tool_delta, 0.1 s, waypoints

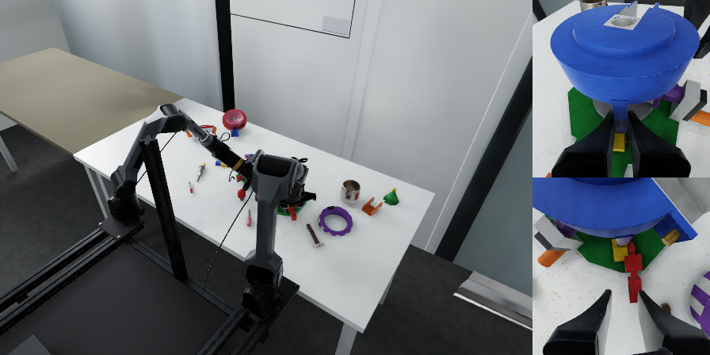R 91 886 909, -1 97 24, 100 -1 5, 26. L 12 899 1053, 81 54 -25, -32 5 -95, 13. Camera 948, 0 63 77, 100 -1 0

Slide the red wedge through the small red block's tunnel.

R500499500500499500500 L509499510510504485487
